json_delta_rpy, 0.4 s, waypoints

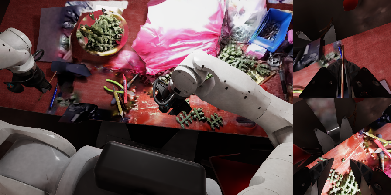R 247 -24 119, -26 13 -96, 43 90 0, 42. L 197 469 93, -24 6 -97, 24 97 0, 5. Camera 95 13 810, 24 6 -97, 25 -97 0

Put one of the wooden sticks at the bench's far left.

{"right": {"position": {"x": -27.9, "y": 106.4, "z": -20.0}, "rotation": {"roll": -4.7, "pitch": -9.3, "yaw": 35.9}, "grip": 0.37}, "left": {"position": {"x": -17.8, "y": 67.7, "z": -20.0}, "rotation": {"roll": 1.3, "pitch": 4.0, "yaw": 12.1}, "grip": 0.00}}
